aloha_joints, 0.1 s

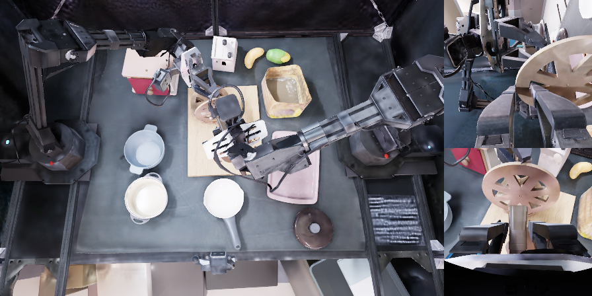R joints 18 13 5 -48 77 101, 8 -23 171, 68 25 -69, 37 -93 2, 24. L joints 38 30 7 -87 94 -144, 82 1 201, -86 -52 1, -1 0 -100, 16. Camera -282 -15 874, 32 0 -95, -2 -100 -1
[0.665, 0.517, 0.127, -1.518, 1.643, -2.509, 0.27, 0.318, 0.227, 0.079, -0.845, 1.336, 1.767, 0.41]

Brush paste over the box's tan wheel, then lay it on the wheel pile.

[0.665, 0.517, 0.128, -1.518, 1.643, -2.509, 0.00, 0.319, 0.209, 0.070, -0.854, 1.335, 1.761, 0.00]
